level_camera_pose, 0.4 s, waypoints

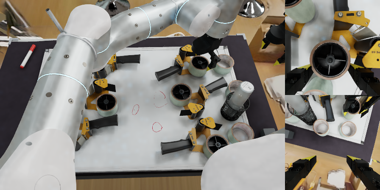R 517 730 623, -9 100 -1, -28 -2 96, 86. L 276 833 672, -3 100 -3, -44 1 90, 85. Camera 894, 0 86 51, 100 0 0
R629682406491600499472498596086 L569708418497600497456501590085

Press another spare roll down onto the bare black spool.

R627682406491600499473498596067 L572706419497600497456501590087
